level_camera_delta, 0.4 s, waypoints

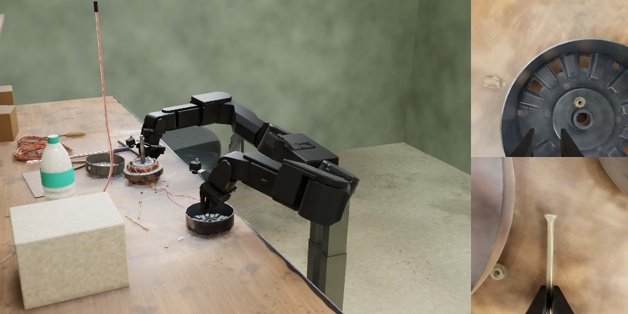R -328 737 1912, -21 96 -19, -69 -1 73, 5. L -82 676 1420, -43 88 20, 50 5 86, 18. Base. Camera 750, 0 34 94, 100 0 0

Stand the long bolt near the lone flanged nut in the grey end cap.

R498483509501500498495 L517481461507499525501 B500500501
